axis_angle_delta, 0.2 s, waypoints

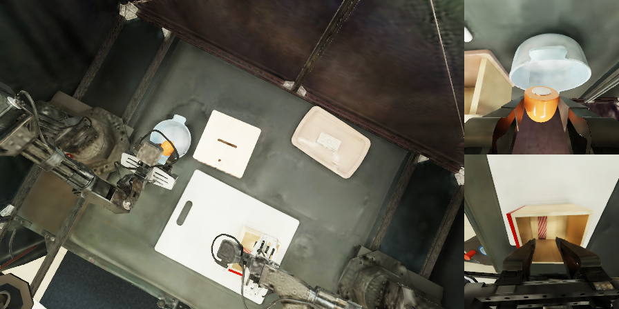R -75 -115 87, -8 3 -100, 99 7 -8, 43. L 79 250 95, 73 1 -69, 1 100 3, 39. Camera 76 38 982, 9 4 -100, 46 -89 0

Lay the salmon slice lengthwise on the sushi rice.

right position: -0.1 0.2 -3.3; rotation: -0.78 0.58 -0.23 2.4; gripper: 4.3
left position: 2.2 0.4 -0.6; rotation: -0.09 0.98 -0.19 10.5; gripper: 0.0
